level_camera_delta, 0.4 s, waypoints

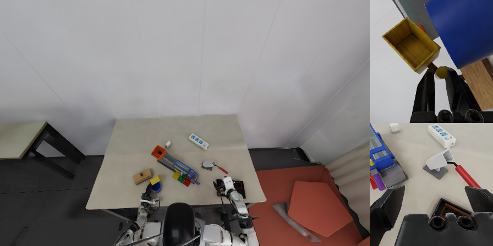R 195 961 330, -36 47 81, 92 1 40, 80. L -263 1022 327, 12 -4 99, -51 85 10, 13. Camera 1093, -2 76 65, 100 3 0

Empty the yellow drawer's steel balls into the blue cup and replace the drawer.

R500499501 L502501499498500500487
